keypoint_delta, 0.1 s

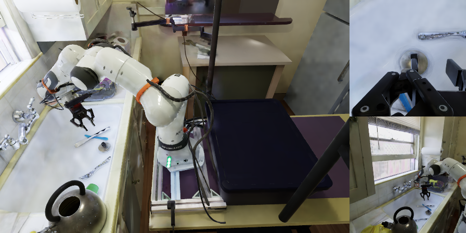R -502 861 871, 51 75 -41, -66 4 -75, 43. Camera 852, 0 67 75, 100 0 0

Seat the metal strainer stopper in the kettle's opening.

R505556501507493506523490505
